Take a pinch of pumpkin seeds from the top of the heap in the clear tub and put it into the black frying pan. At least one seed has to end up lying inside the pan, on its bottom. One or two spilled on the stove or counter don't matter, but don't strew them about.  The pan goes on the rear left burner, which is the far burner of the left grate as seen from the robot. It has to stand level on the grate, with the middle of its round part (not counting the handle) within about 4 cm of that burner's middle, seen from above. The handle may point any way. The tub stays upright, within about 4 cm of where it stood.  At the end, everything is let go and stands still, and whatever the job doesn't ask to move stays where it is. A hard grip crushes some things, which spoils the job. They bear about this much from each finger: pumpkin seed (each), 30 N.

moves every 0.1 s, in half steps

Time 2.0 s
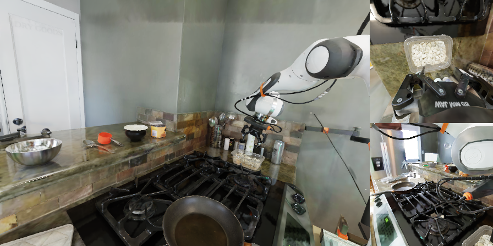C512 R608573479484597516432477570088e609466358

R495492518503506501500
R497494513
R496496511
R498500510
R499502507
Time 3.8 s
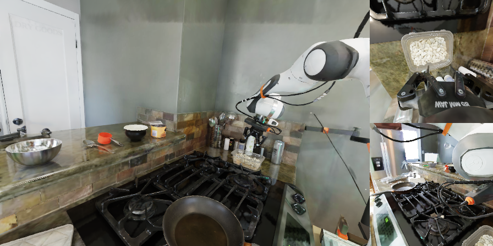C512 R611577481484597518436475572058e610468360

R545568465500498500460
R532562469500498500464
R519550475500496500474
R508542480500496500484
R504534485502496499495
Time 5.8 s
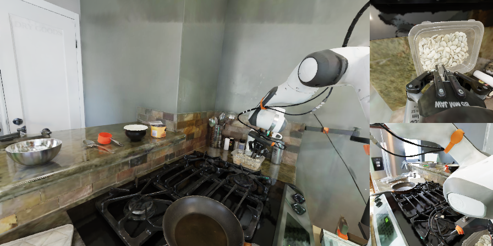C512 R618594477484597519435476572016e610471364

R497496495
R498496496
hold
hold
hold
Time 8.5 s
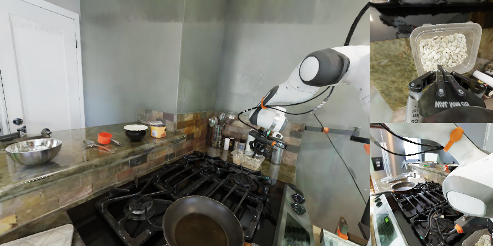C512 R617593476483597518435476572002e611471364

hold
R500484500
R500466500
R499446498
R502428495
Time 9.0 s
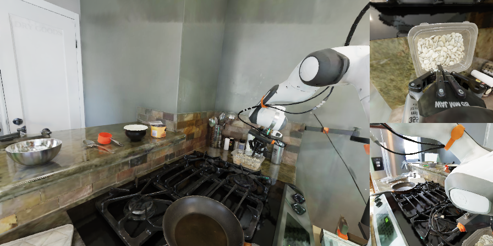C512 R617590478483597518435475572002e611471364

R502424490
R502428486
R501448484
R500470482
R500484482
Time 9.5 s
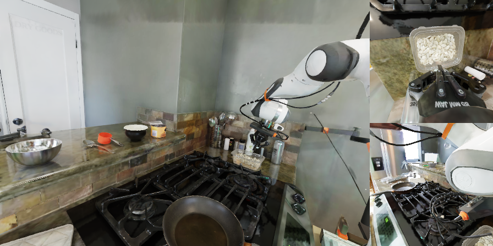C512 R617581478482597519435474571002e612468360

R501492484
R501494484
R501492484
R499492485
R499494485
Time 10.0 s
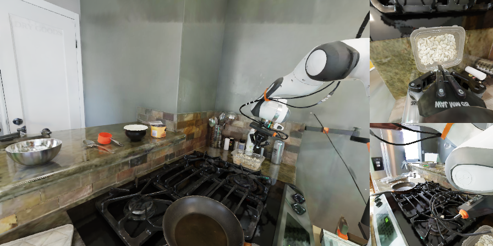C512 R617581478483597518435476572002e612467359

R498496487
R500498491
R502500495
hold
hold
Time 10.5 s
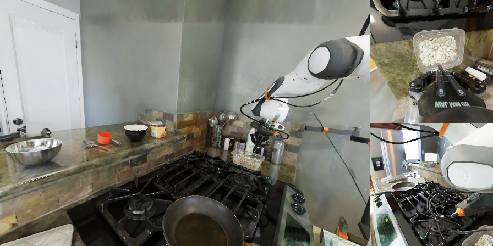C512 R617580476483597517435476572002e612466358

R500500504
R500500504
R500500504
R500500504
R500500504
R500500504
R500500504
R500500504
R500500504
R500500504
R500500504
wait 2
R471498494501494502498e495496494
R388492468501478506498e485484474
R273480418503456514498e475466439
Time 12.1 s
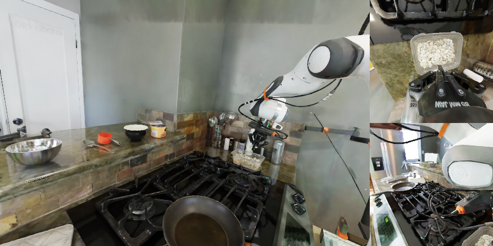C512 R610580475482597517432475569002e611466357

R296480420501460515498e480468441
R223468353502444521498e481452407
R314472380503460519498e494460425
R248462299503438523498e502450390
R326470340503454519498e509462413
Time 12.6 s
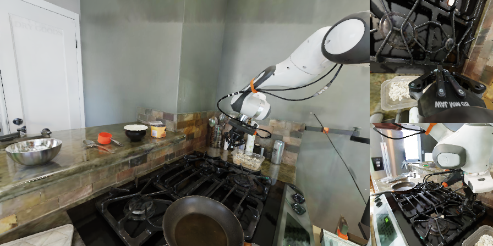C512 R563575453468594509416468543002e606460345

R263462244503432523498e521454380
R338472301502450517498e526466407
R305468203503428521498e546462380
R378476279503448516498e542472408
R371474191504428518498e567472387
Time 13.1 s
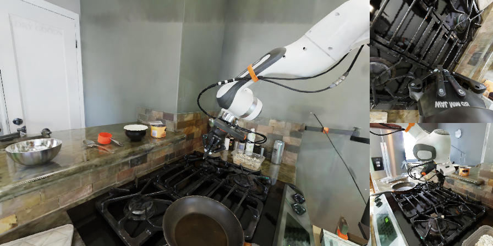C512 R524571409458591493409459507002e608454328

R428480277504448513498e557482416
R436484206505432515498e583484401
R472488293506452513498e567490427
R487496246507440514498e588496421
R513502235509436513498e601502424
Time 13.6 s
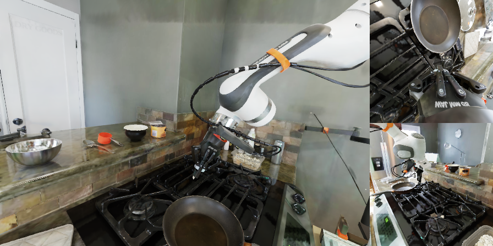C512 R511569361459588478416454471002e618452314

R529508245509436513498e607506432
R538506310510452511498e593508448
R536502396507472510498e568508467
R525498461504488507498
R514498493501496506498
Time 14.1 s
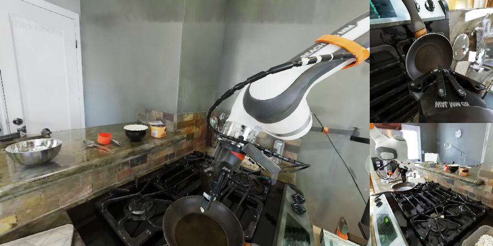C512 R515570332462588472428453449002e630452306

R505498502
hold
hold
hold
hold
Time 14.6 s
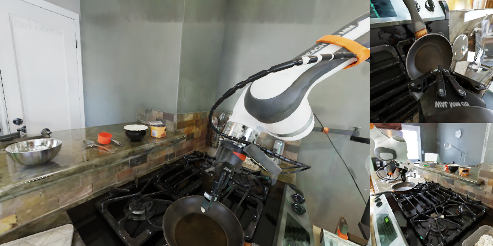C512 R515570332461588472429452448002e631453306

hold
hold
hold
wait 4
R495516494e485498510
R486552485498500501498e449494527
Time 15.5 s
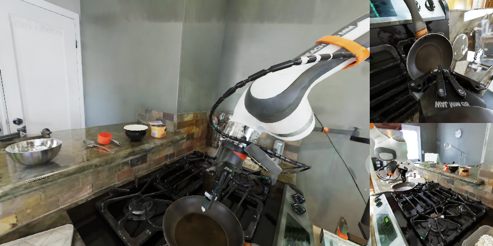C512 R516570333460587472430451449002e630453306

R481590480e415492544
R484604481501500497498e399492549
R488584488501498493498e413494540
R488554495501498493498
R485524501
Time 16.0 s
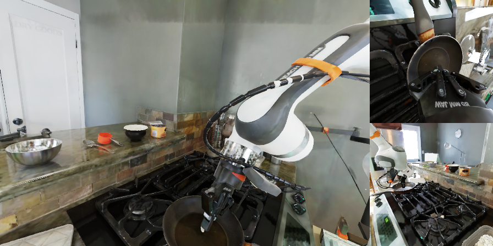C512 R516583330461587472429452449002e621452311

R480508501
R478502500
R479502499
R484504499
R488506499
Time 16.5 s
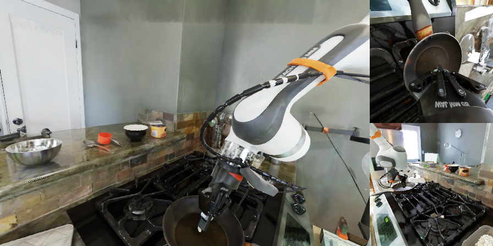C512 R514583330460587471429451449002e620452311

R494506501
R498504501
hold
hold
hold
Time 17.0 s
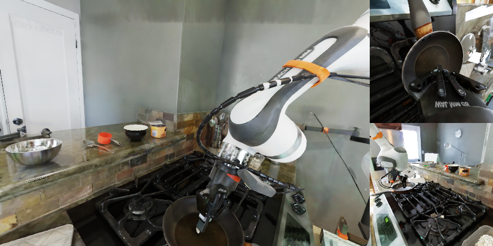C512 R513584330461587471429452449002e618452312

hold
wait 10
R504502498
R504502498
R504502498
R504502498500500500531
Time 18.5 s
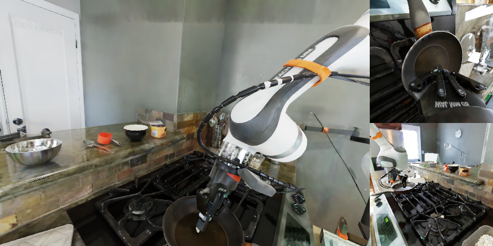C512 R513583330461587471429451449003e618452312

R504500498500500500531
R502500499500500500528
R500500500500500500518
R500500500500500500508
hold
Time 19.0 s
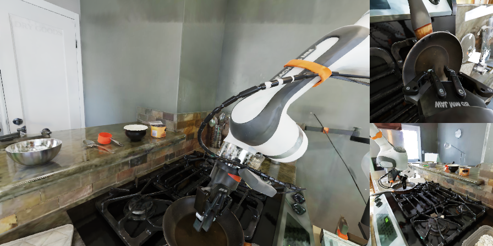C512 R513583330461587471429451449033e619452312

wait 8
R512476510
R525450519
R545438533
R566434543
R580438550
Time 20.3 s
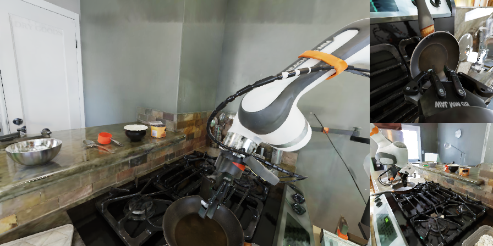C512 R518576335460587472430451448033e627452309

R566456534
R569476537
R575492539
R586502549
R571502541
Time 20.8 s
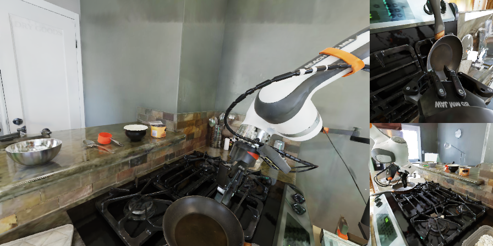C512 R529573343459587472429451449033e638454304

R545522524
R524538508
R512552501
R502554504
R496550506
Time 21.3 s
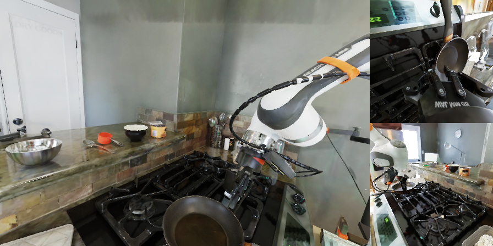C512 R534578343459587471430450449033e638454304

R492544506e444488527
R489538505e447490524
R487532504
R487530504
R484528503
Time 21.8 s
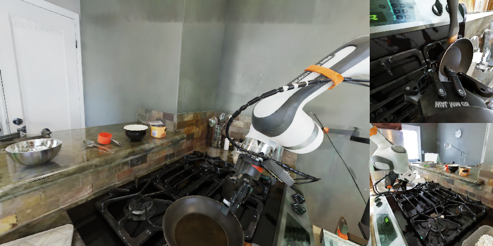C512 R534583342459587471430450450033e633453307

R482526504
R482522504
R483516506
R484512508
R485508510
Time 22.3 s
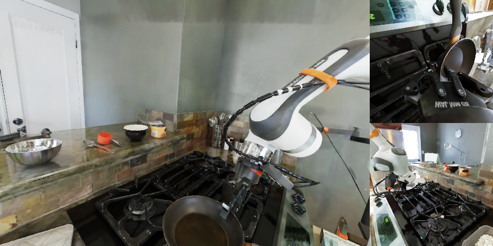C512 R533585342460587471429450450033e630452309

R485506510
R485506510
R488506508
R491506504
R495506503
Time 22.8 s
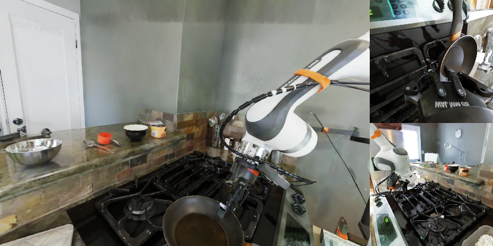C512 R531586343461587471429451449033e628452310

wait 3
R502496499
R502496499
R502496499
R502496499
R502496499
R502496499
R502496499
R502496499
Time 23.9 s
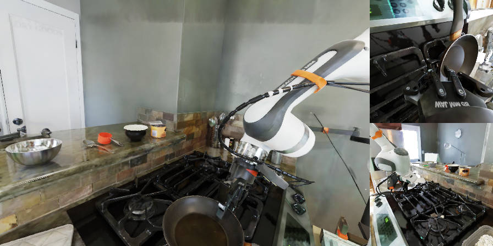C512 R531586343461587471429451449033e627452310

R504498498
R504498498
R505500497
R505502497
R505502497
R505502497
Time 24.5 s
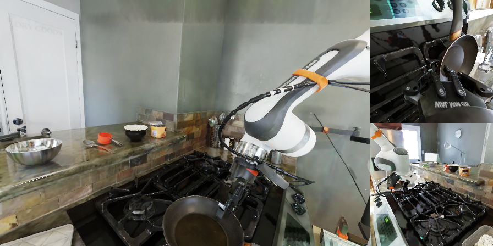C512 R531586343461587472429451449033e627452310

hold
hold
hold
hold
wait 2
R498500501500500500467
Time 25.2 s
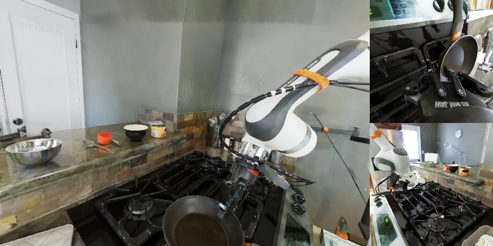C512 R531586343461587471429451449031e628452310

R498500501500500500467
R498500501500500500471
R498500501500500500482
R498500501500500500492
hold
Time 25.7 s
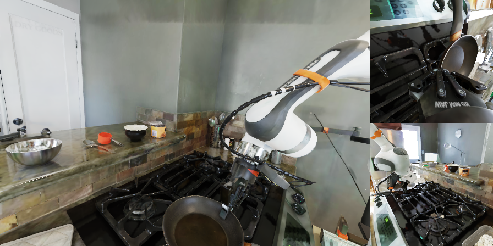C512 R531586343461587472429451449003e628452310

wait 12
R498474501
R499450503
R476438519
R453432532
R443438539
R433456546
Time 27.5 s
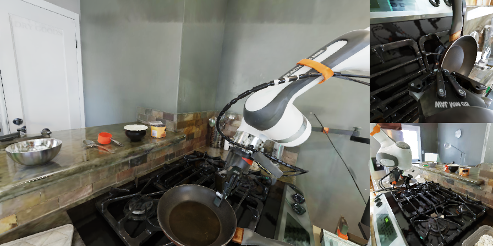C512 R526578347459587473430451448003e629452309

R427476551
R419492558496500495497
R436500547495500494497
R433504550495500494497
R429502555496500495497
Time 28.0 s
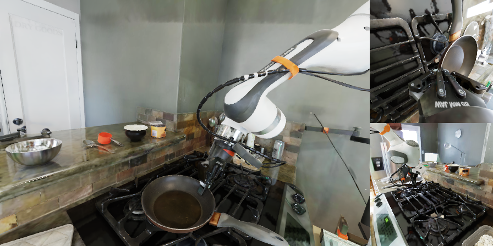C512 R514576355459587474430451448003e618452315

R421496561496500495497
R435494550494500496497
R433494553494500496497
R429496555494500496497
R421494561494500496497
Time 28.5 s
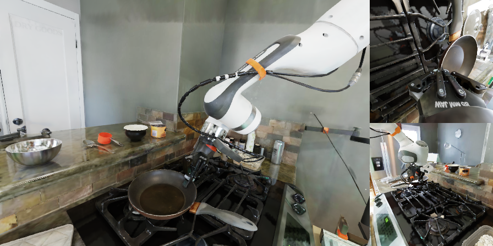C512 R503577363459587474430452448003e607453321

R437494549494500496497
R434494552
R431496554
R425492557
R437492549
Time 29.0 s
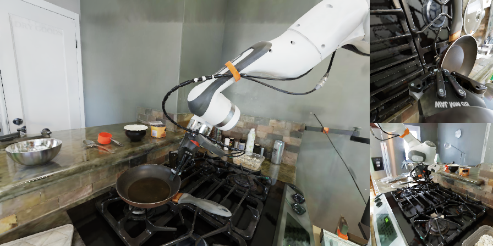C512 R490577373459587473430451448003e595457328

R449508541
R462520532
R470524526
R475522521
R476514519
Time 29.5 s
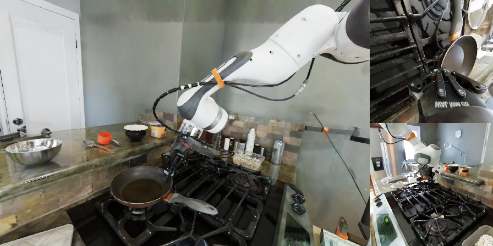C512 R484582377461588473429452448003e587461332

R482510513
R487506509
R490506507
R491504504
R491508504
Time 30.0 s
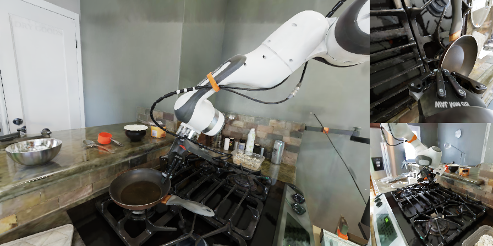C512 R483585378461588472428452449003e585463334

R494508505
R494506505
R493506504
R493506504
R493506504
R493506504
